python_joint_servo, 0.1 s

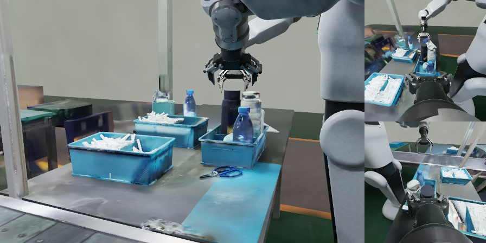R joints -140 -28 80 94 56 11 -63, 389 -173 219, -17 75 -65, 98 22 0, 81. L joints 122 -14 -77 -130 -47 27 54, 299 148 274, 17 -75 -64, -98 -21 -1, 100. Camera 52 1022 352, 41 -89 -20, -91 -41 0
right.servo_j([-2.445, -0.495, 1.392, 1.638, 0.980, 0.195, -1.097])
right.gripper.move(0.081)
left.servo_j([2.122, -0.243, -1.347, -2.274, -0.819, 0.471, 0.939])
left.gripper.move(0.100)

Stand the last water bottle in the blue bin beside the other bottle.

right.servo_j([-2.399, -0.460, 1.399, 1.586, 0.999, 0.199, -1.193])
right.gripper.move(0.082)
